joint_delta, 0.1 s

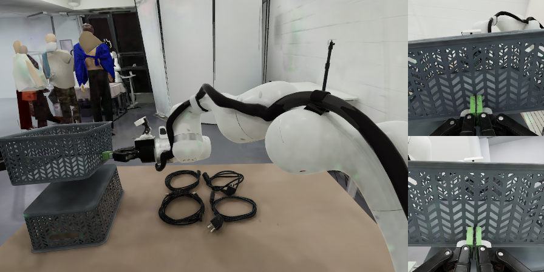R joints 25 40 20 -81 98 124 -112, 533 267 233, -13 99 0, 97 13 -20, 0. L joints 34 18 8 -110 -69 64 124, 501 498 238, 14 -99 0, -97 -13 19, 0. Camera -151 -78 554, 93 2 -36, 1 -100 -3

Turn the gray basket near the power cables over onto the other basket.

R506471504510489515632500 L492462498506482486360500
